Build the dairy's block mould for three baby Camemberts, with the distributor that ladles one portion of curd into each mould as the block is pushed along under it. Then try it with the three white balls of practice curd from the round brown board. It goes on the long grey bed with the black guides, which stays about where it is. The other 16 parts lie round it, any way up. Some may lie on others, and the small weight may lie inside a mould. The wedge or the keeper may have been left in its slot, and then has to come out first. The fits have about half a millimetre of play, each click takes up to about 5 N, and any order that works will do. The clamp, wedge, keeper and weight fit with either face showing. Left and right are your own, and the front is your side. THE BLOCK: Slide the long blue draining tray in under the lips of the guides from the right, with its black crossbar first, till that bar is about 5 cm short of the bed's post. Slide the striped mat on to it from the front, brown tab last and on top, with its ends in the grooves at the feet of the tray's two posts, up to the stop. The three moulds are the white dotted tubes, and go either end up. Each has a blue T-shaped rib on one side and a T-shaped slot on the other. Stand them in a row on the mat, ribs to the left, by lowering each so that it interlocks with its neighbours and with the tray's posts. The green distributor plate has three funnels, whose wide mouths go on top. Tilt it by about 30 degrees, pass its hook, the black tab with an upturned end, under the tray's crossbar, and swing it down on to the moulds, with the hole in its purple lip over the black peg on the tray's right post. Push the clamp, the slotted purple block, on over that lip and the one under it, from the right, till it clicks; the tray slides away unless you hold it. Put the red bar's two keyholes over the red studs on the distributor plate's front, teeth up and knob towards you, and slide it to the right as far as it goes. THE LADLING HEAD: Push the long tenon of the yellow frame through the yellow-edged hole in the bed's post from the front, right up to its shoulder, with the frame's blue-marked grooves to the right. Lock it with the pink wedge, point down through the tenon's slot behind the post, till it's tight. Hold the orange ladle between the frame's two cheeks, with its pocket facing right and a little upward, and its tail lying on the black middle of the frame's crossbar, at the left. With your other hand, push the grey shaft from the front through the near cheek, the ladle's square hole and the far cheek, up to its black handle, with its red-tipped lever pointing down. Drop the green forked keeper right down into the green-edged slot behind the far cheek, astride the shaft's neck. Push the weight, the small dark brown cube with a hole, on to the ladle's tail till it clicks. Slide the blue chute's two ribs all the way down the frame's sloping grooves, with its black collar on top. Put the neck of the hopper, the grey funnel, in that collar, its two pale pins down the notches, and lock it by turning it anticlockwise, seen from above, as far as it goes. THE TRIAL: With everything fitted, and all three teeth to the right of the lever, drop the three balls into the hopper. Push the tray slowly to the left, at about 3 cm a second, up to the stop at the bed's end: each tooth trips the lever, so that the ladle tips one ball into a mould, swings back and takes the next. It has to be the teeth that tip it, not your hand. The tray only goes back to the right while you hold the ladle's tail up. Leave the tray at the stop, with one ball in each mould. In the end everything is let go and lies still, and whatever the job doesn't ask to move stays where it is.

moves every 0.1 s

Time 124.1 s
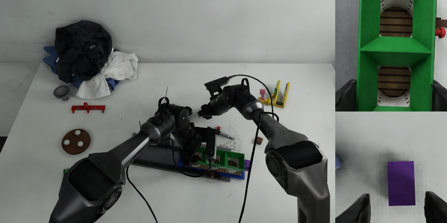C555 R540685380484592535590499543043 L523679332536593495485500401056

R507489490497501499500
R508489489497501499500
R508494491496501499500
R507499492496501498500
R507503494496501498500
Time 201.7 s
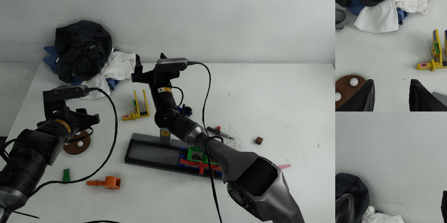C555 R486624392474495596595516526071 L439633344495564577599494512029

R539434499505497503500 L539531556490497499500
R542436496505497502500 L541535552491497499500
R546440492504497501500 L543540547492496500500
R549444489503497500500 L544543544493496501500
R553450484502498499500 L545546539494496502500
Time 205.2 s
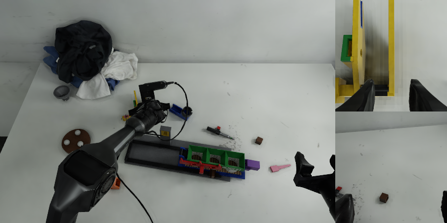C555 R587628309512541590599498488071 L481681383486576563598500522029

R501505499
R500502500
hold
hold
hold
L499502503
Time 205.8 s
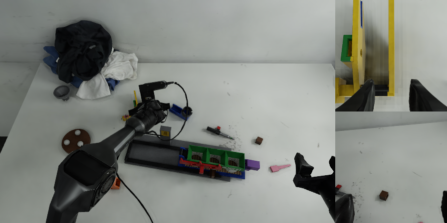C555 R587629308512542590599499487071 L481681383486576563598500522029

L498504506
L496506508500499500500
L495507509
L495510510
L493512512
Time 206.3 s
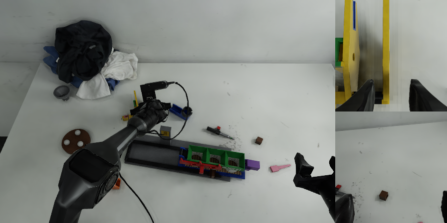C555 R587629308512542590599499487071 L482684386486576563597500522029

L493514514
L493514515
L495511512
L496508510
L498503507
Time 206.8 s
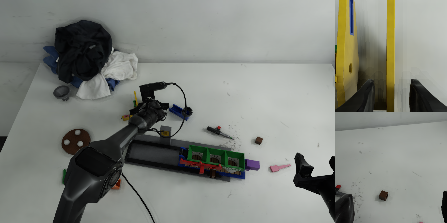C555 R587629308512542590599499487071 L480689389484577562597501523029

L498501506
L498500504
L499499504
L499499503500500498471
L498500503500501498471
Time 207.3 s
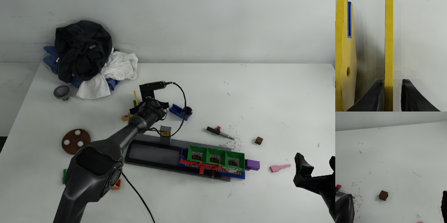C555 R587629308512542590599499487071 L480689390485577562597500523011

L498500502500500498485
L499500501500500499495
L499500500500500499495
L500500500500500499495
hold
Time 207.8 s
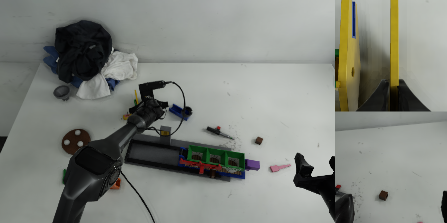C555 R587629308512542590599499487071 L479689391486577563598500522006

hold
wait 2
L499492500
L499483500
L498473500
L498463500
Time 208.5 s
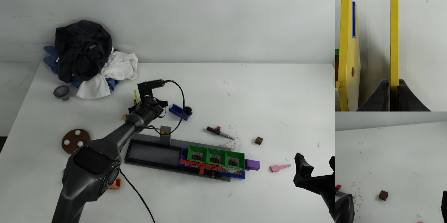C555 R587629308512542590599499487071 L479687390487578561597498523006

L499451495500504503495
L499443490499507504495
L502435478498517506495
L505431469497524507495
L509432463497531507495
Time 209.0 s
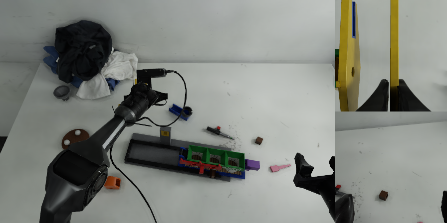C555 R587629308512542590599499487071 L481666384496580561600502504006

L512438461498534508495
L513449461499536508495
L514458461499536508495
L515468460499536507495
L516475458499536507495
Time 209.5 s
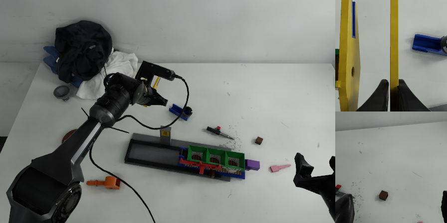C555 R587629308512542590599499487071 L486648371517581556592507462006

L516483456500537506495
L516488455501537506495
L515494454501537505495
L515499452501537504495
L514505450500537503495
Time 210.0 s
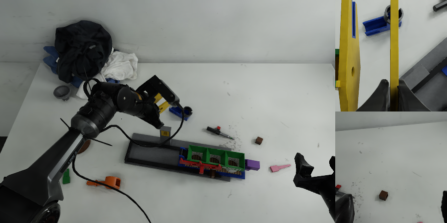C555 R587629308512542590599499487071 L492646351539583540559511420006

L514510447500537501495
L514518444499538499495
L513524442498538498495
L513531440496537496495
L512536438495536494495
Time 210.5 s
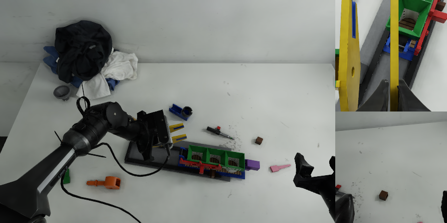C555 R587629308512542590599499487071 L496657330555583513515506401006

L511535443495532492495
L509531449495527491495
L509522466495521492495
L509518479495517493495
L508510495496511495495
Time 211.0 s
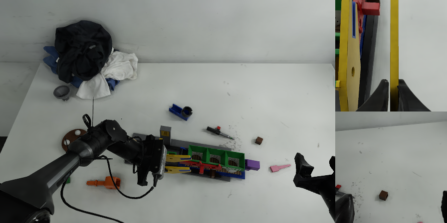C555 R587629308512542590599499487071 L498668316563577492487500401006

L506504504497507497495
L506499509498505498495
L506496510499504498495
L505496504499504498495
L503497498498503499495
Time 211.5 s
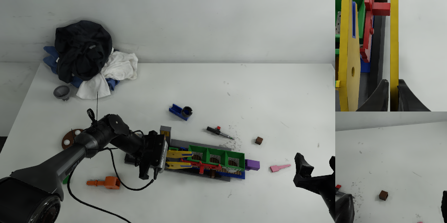C555 R587629308512542590599499487071 L499669320564576491485501401006

L503497495498503499495
L503497494498504499495
L503497494498504499495
L503497495498504499495
L502498496499503499495
L502499497
